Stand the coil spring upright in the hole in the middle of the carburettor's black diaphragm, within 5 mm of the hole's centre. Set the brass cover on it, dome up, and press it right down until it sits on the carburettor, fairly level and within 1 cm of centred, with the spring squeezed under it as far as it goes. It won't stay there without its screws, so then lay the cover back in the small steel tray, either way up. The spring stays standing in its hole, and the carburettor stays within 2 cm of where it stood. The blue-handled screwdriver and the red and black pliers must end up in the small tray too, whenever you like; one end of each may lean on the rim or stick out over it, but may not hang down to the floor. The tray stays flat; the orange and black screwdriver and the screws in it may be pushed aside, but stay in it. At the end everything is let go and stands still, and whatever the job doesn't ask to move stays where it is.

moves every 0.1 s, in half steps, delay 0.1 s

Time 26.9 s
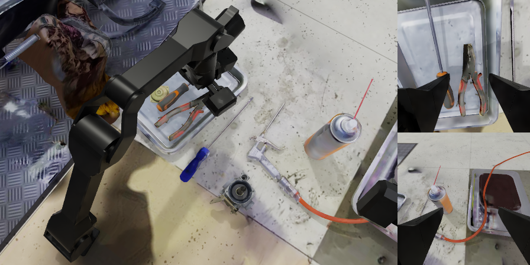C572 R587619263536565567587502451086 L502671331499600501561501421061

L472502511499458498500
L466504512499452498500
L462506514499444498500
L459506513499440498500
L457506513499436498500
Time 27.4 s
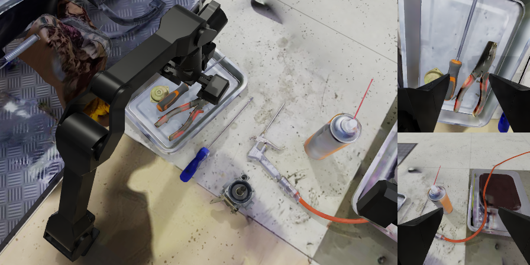C572 R587619263536565567587502451086 L494672334499600501587501451061

L455506509499434498500
L455506509499434498500
L456506508499436498500
L458506507499438498500
L459508504499442498500
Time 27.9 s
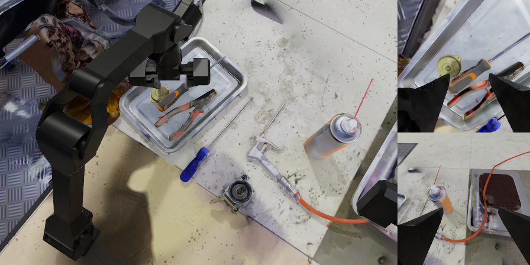C572 R587619263536565567587502451086 L482674337499600500599501511061

L463506504499448498500
L468506504500454500500
L473504501500462500500
L482504501500472500500
L488502500500484500500
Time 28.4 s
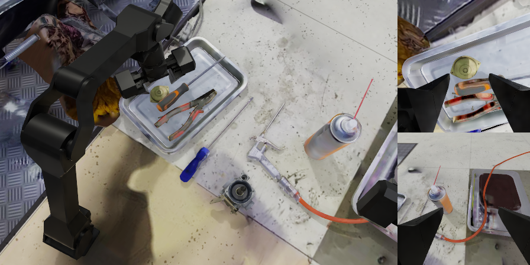C572 R587619263536565567587502451086 L475675337499600500589501545061

L496500500500494500500
hold
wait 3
L500510500
L501524497
L501532497
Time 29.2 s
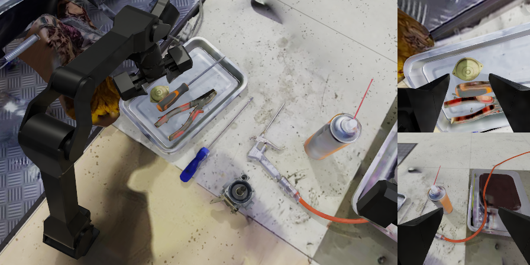C572 R587619263536565567587502451086 L474677337499600500587501549061

L501532497
L498528497
L499522498
L499514498
L502506499500500500460
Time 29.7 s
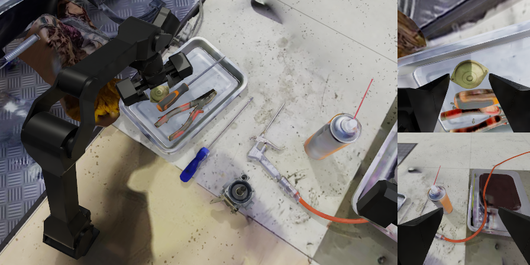C572 R587619263536565567587502451086 L474683337499600500587501549061

L500504500499500498460
L500502500499500498460
L500500500500500500460
L500500500500500500460
L502500499500500500460
